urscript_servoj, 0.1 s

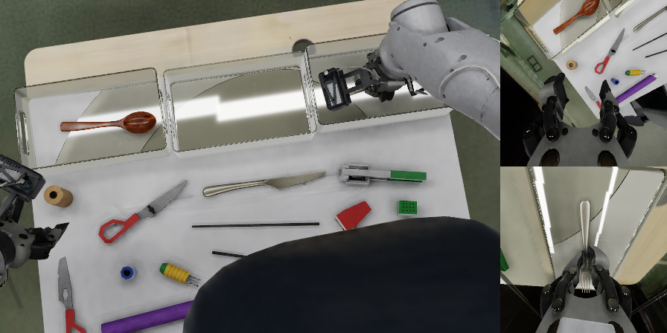R joints -19 -68 -19 -38 -64 -50 10, 476 -238 18, -1 14 -99, 99 10 0, 8. L joints 112 -55 -108 -121 47 -31 -66, 302 338 192, 39 -27 -88, -57 -82 0, 60. Camera 187 34 1117, 16 -2 -99, -15 -99 0
servoj([-0.3301, -1.1788, -0.3236, -0.6548, -1.1086, -0.8723, 0.1661]) # right
rq_move(239) # right
servoj([1.9494, -0.9607, -1.8790, -2.1032, 0.8289, -0.5452, -1.1457]) # left
rq_move(128) # left

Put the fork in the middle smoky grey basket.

servoj([-0.3017, -1.1312, -0.3090, -0.7476, -1.0664, -0.8775, 0.2406]) # right
rq_move(255) # right
rq_move(127) # left
